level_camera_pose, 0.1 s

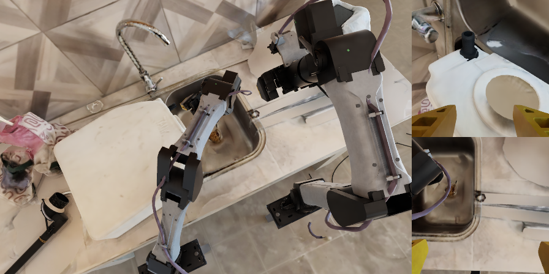R 130 529 356, -20 88 42, 91 2 41, 94. L -148 723 384, -69 68 27, 47 69 -55, 45. Camera 845, -12 92 37, 99 13 0
R532632339480588542591502541094 L463681346431568527547569445045

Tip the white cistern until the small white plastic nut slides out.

L458685351429565528540570441046
